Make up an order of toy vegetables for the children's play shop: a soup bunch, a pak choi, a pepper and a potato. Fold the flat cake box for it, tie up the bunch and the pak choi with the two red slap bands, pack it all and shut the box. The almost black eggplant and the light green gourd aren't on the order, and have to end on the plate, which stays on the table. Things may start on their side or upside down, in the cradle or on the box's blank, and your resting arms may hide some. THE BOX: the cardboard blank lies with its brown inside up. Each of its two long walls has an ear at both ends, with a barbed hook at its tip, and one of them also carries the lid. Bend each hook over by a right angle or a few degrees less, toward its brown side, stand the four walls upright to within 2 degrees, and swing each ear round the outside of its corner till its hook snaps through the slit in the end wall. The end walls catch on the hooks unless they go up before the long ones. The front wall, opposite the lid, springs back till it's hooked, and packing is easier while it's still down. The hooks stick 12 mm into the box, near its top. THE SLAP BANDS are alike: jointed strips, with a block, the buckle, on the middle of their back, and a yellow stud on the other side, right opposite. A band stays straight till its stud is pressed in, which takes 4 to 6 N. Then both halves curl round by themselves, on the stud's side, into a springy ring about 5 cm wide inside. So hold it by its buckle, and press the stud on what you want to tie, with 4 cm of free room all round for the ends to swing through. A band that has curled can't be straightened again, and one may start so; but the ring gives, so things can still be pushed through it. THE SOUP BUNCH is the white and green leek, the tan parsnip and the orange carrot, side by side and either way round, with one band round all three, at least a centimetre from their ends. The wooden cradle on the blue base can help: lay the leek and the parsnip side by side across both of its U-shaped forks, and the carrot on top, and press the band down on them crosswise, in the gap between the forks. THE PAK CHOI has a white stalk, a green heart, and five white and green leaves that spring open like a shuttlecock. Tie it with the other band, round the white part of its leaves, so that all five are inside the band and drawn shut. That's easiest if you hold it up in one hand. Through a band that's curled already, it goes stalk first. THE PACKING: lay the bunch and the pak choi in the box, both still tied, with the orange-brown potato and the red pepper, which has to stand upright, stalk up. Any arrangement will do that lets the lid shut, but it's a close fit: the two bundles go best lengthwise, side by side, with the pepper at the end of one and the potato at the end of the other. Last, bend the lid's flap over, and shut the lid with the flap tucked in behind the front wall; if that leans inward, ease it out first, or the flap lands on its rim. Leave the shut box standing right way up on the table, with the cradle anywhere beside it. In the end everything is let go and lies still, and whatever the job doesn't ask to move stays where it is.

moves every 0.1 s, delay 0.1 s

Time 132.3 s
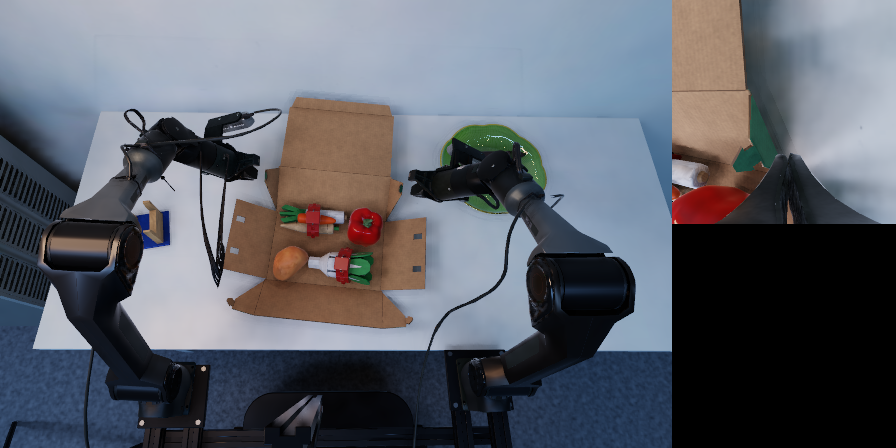C569 R547692342454585528584551481000 L461691351550585517414551501000

R497494496485537517500 L504493495481462485500
R497493498485538517500 L504492498481461485500
R497493500486539517500 L503491501482460486500
R496493500486539517500 L502491501482460486500
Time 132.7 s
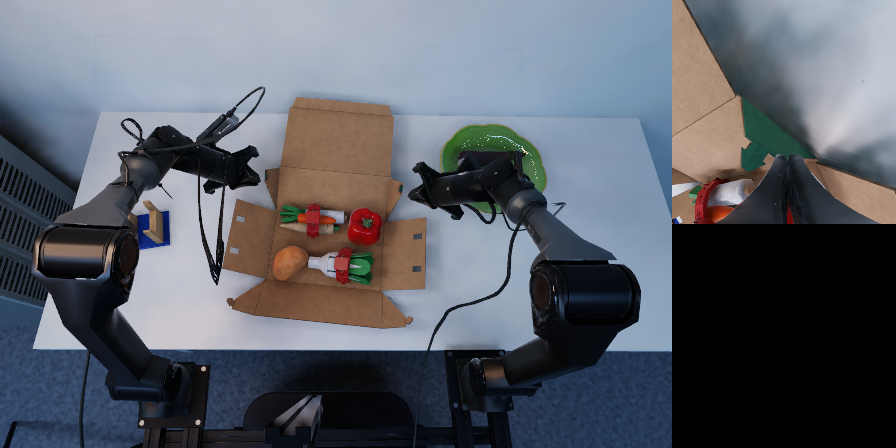C569 R546692340452582531557556441000 L463691348554582520431557456000

R496493500486538517500 L502492500482460486500
R495493500486537517500 L502492500483462486500
R495493500487536516500 L503492500483463486500
R496493500490529513500 L504492501486470488500
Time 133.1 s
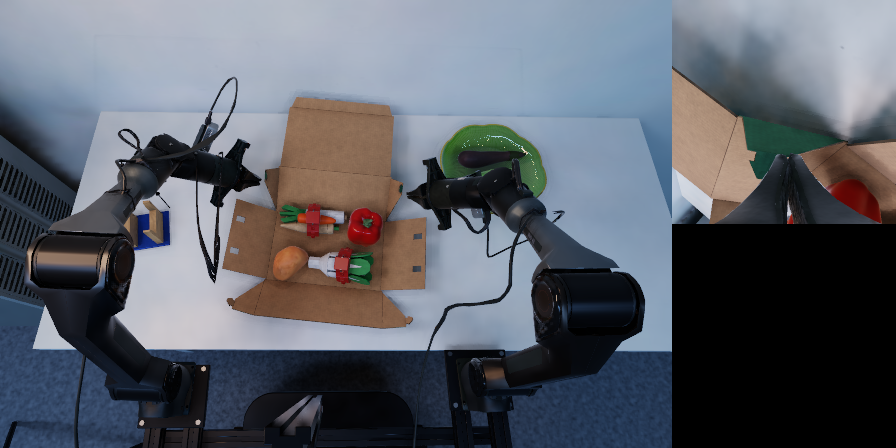C569 R545692340453580538517550415000 L463690348555579527464551422000

R498493500492523510500 L504493501489476491500
R499494500496514506500 L502494501494486494500
R500495500499507503500 L501494501498492497500
R500495500500503501500 L501494501500496498500
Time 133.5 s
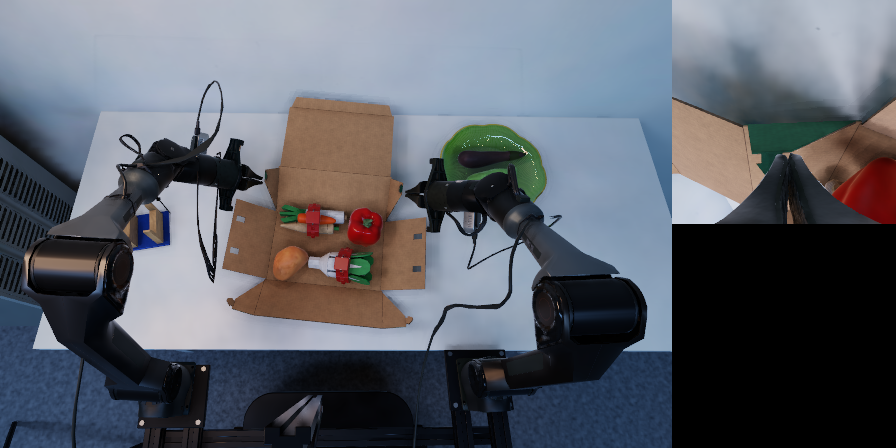C569 R544691340454579541497544410000 L463690348554579529484544412000

R500495501 L501494502
R499495501 L501494501
R500495501 L501494501
R500495501 L501495501
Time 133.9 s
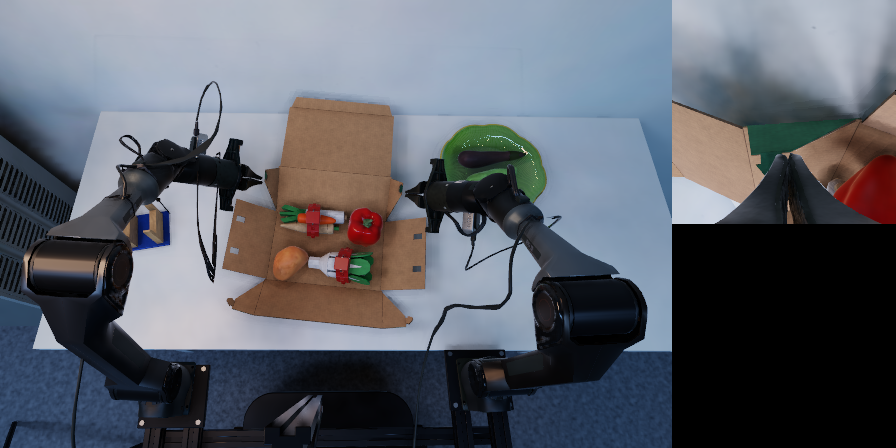C569 R544691340454579541495543410000 L463689348554579530484544412000

R500495501 L501495501
R500495501 L501495501
R500495501 L501495501
R501495501 L501495501
R501495501 L501495501
R500496501 L501497501
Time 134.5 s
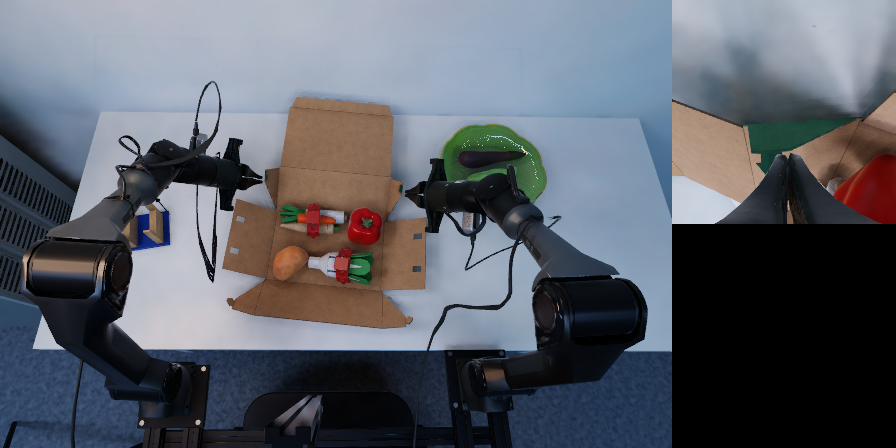C569 R544691340454579541495544410000 L463689348554578531486545412000

R500496501
R501496501
R501496501
R500496501
R500496501
R501496501
R501496501
R501496501
R500496501
R500497501
R500497501
R501497501
R499499505501499500500 L501501503
R497501510500498500500 L501503505499499500500
R495504511 L503506507
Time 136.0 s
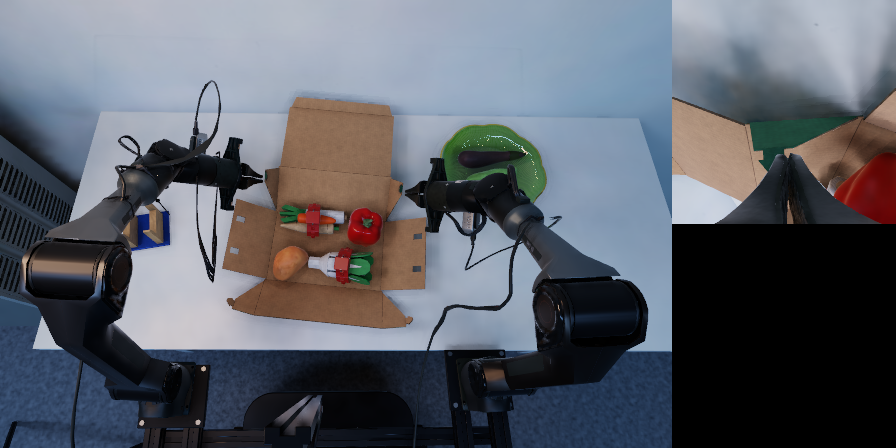C569 R544690341454578542495545411000 L464688348555578531486545412000

R493509509 L505509508
R493511507 L506511507
R493511507 L507511507
R494509508 L506510507
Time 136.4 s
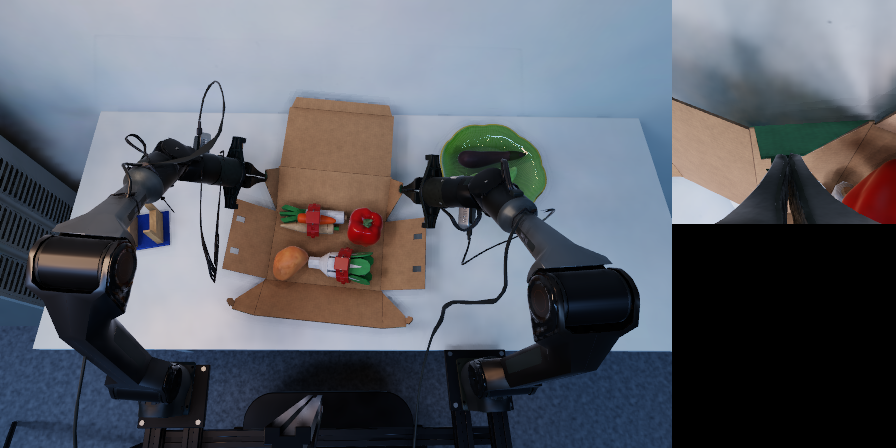C569 R542693343454579540497544410000 L465691350554578531487544411000

R495508508 L506510507
R496506506 L504507505
R498504505 L502505503
R498504503 L501504502
